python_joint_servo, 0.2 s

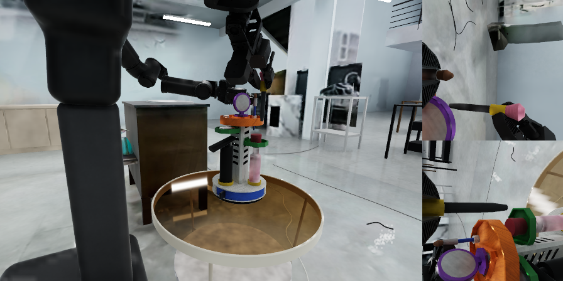R joints -20 -76 26 -138 93 -35 26, 438 -172 411, 69 43 -58, -53 85 0, 20. L joints -45 26 -50 -65 35 -4 -62, 515 -27 357, 0 -98 -19, -100 0 -2, 13. Camera -2 -698 377, 44 87 -21, 89 -45 1
right.servo_j([-0.353, -1.321, 0.452, -2.402, 1.621, -0.616, 0.447])
right.gripper.move(0.020)
left.servo_j([-0.782, 0.453, -0.878, -1.136, 0.610, -0.078, -1.083])
left.gripper.move(0.013)

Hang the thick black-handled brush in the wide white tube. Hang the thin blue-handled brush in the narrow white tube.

right.gripper.move(0.005)
left.servo_j([-0.777, 0.442, -0.880, -1.108, 0.605, -0.097, -1.089])
left.gripper.move(0.000)
